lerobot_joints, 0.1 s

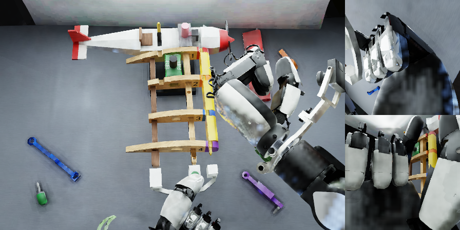R joints -35 -62 46 -144 -39 -21, 504 -97 251, 83 -28 -48, -37 -92 -10, 25, tips 38 98 69, 40 48 75, 25 72 4, 40 72 -9, 54 69 -26. L joints 38 -82 33 -118 -65 -15, 349 12 104, 100 5 -2, -2 -1 -100, 23, tips 30 -93 68, 31 -45 69, 17 -69 6, 31 -69 -8, 46 -70 -20. Camera 169 52 745, 44 0 -90, 0 -100 0
{"right_j1.pos": -34.7, "right_j2.pos": -62.5, "right_j3.pos": 45.7, "right_j4.pos": -144.4, "right_j5.pos": -39.0, "right_j6.pos": -20.7, "right_grip.pos": 25, "right_thumb_x.pos": 38.1, "right_thumb_y.pos": 97.7, "right_thumb_z.pos": 69.2, "right_index_x.pos": 40.3, "right_index_y.pos": 48.4, "right_index_z.pos": 74.8, "right_middle_x.pos": 25.1, "right_middle_y.pos": 72.4, "right_middle_z.pos": 4.1, "right_ring_x.pos": 39.5, "right_ring_y.pos": 72.3, "right_ring_z.pos": -8.6, "right_little_x.pos": 54.5, "right_little_y.pos": 68.8, "right_little_z.pos": -25.6, "left_j1.pos": 37.9, "left_j2.pos": -82.0, "left_j3.pos": 33.3, "left_j4.pos": -118.4, "left_j5.pos": -65.3, "left_j6.pos": -15.0, "left_grip.pos": 24, "left_thumb_x.pos": 30.5, "left_thumb_y.pos": -92.5, "left_thumb_z.pos": 68.3, "left_index_x.pos": 31.1, "left_index_y.pos": -45.3, "left_index_z.pos": 69.0, "left_middle_x.pos": 17.4, "left_middle_y.pos": -68.8, "left_middle_z.pos": 5.9, "left_ring_x.pos": 31.5, "left_ring_y.pos": -69.0, "left_ring_z.pos": -7.6, "left_little_x.pos": 45.9, "left_little_y.pos": -69.7, "left_little_z.pos": -20.4}

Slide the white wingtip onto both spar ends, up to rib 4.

{"right_j1.pos": -34.7, "right_j2.pos": -62.5, "right_j3.pos": 45.7, "right_j4.pos": -144.4, "right_j5.pos": -39.0, "right_j6.pos": -20.7, "right_grip.pos": 31, "right_thumb_x.pos": 38.1, "right_thumb_y.pos": 97.5, "right_thumb_z.pos": 69.2, "right_index_x.pos": 40.3, "right_index_y.pos": 49.2, "right_index_z.pos": 74.6, "right_middle_x.pos": 25.1, "right_middle_y.pos": 72.4, "right_middle_z.pos": 4.1, "right_ring_x.pos": 39.5, "right_ring_y.pos": 72.3, "right_ring_z.pos": -8.6, "right_little_x.pos": 54.5, "right_little_y.pos": 68.8, "right_little_z.pos": -25.6, "left_j1.pos": 37.3, "left_j2.pos": -81.6, "left_j3.pos": 33.2, "left_j4.pos": -119.1, "left_j5.pos": -64.7, "left_j6.pos": -14.7, "left_grip.pos": 7, "left_thumb_x.pos": 30.5, "left_thumb_y.pos": -92.7, "left_thumb_z.pos": 68.3, "left_index_x.pos": 31.1, "left_index_y.pos": -45.2, "left_index_z.pos": 69.1, "left_middle_x.pos": 17.4, "left_middle_y.pos": -68.8, "left_middle_z.pos": 5.9, "left_ring_x.pos": 31.5, "left_ring_y.pos": -69.0, "left_ring_z.pos": -7.6, "left_little_x.pos": 45.9, "left_little_y.pos": -69.7, "left_little_z.pos": -20.4}
